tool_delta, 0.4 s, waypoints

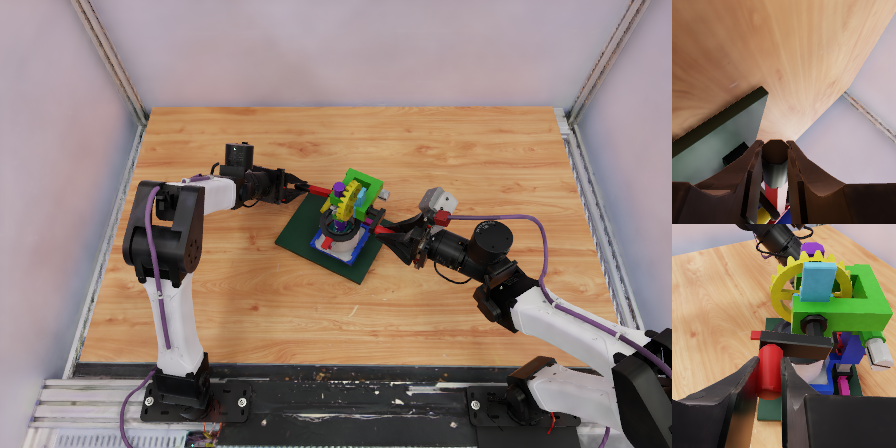R 74 739 429, -88 1 48, 48 -2 88, 16. L -102 902 651, 51 67 54, 16 -69 71, 18. Camera 954, -2 86 52, 100 2 0

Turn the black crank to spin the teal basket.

R509501500499503499486 L503492503504501500486
